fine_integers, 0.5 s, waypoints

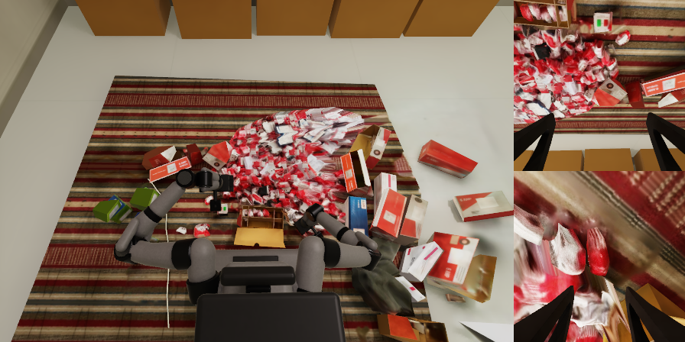R 321 -242 84, 5 3 -100, -58 81 -1, 50. L 407 157 407, 32 2 -95, -2 100 2, 89. Camera -92 9 1460, 47 -1 -88, -1 -100 1
32136,-24248,8397,-9394,29358,198,5016,40701,15671,40715,-284,28109,280,8922

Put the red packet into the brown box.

31736,-24467,6560,-9780,29294,242,4955,40701,15671,40715,-284,28109,280,8922
